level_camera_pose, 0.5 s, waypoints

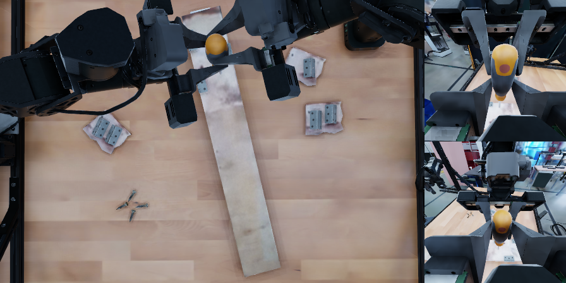R 8 475 139, -85 49 -20, -23 0 97, 31. L 5 511 138, 91 35 21, 23 -1 -97, 32. Camera 750, 0 100 2, 100 0 0
R502619285415549480477500597031 L501628285591535521523499403032

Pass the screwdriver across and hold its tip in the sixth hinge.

R502619285415549479476499597018 L501628285591535521522499403078
